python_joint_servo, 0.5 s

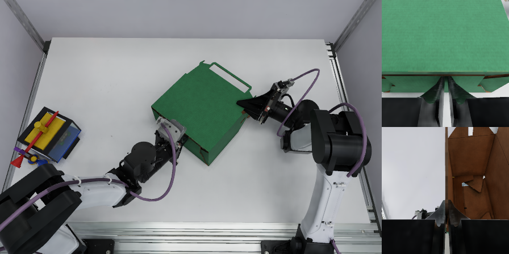R joints -4 132 52 84 -62 102, 425 -166 117, 51 86 2, -11 9 -99, 3. L joints -45 97 30 54 -6 -1, 314 14 92, 74 -62 -24, -64 -77 1, 0. Camera 1 -7 860, 42 0 -91, 1 -100 0
right.servo_j([-0.062, 2.312, 0.914, 1.474, -1.089, 1.772])
right.gripper.move(0.003)
left.servo_j([-0.792, 1.700, 0.515, 0.944, -0.099, -0.016])
left.gripper.move(0.000)

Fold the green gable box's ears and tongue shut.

right.servo_j([-0.072, 2.310, 0.910, 1.473, -1.065, 1.769])
right.gripper.move(0.000)
left.servo_j([-0.792, 1.667, 0.443, 0.896, -0.110, -0.015])
